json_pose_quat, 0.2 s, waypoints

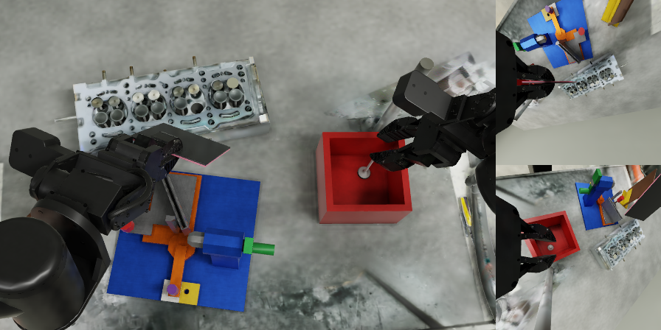R 449 -246 148, 23 41 -88, 88 -47 1, 33. L 431 105 273, 50 -29 -82, 74 -35 58, 5. Camera 156 16 993, 32 -3 -95, -9 -100 0
{"right": {"position": [0.449, -0.246, 0.148], "rotation": [0.120, -0.832, -0.499, -0.209], "gripper": 0.033}, "left": {"position": [0.431, 0.105, 0.273], "rotation": [0.269, 0.810, 0.502, 0.141], "gripper": 0.005}}

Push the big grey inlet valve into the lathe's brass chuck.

{"right": {"rotation": [0.121, -0.832, -0.500, -0.210], "gripper": 0.034}, "left": {"position": [0.423, 0.121, 0.270], "rotation": [0.136, 0.918, 0.353, 0.122], "gripper": 0.000}}
